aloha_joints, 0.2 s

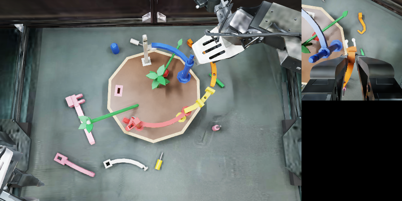R joints -34 1 9 -7 66 34, 238 -138 186, 23 11 -97, 43 -90 -1, 10. L joints -18 -44 46 -3 59 4, -76 248 212, -20 -46 -87, 93 -37 -1, 24. Camera 2 5 718, 22 1 -98, -1 -100 -1
[-0.307, -0.767, 0.796, -0.046, 1.024, 0.069, 0.38, -0.588, 0.017, 0.166, -0.125, 1.151, 0.601, 0.16]

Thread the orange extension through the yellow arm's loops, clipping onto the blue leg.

[-0.307, -0.767, 0.796, -0.046, 1.024, 0.069, 0.38, -0.577, 0.005, 0.170, -0.145, 1.148, 0.638, 0.00]
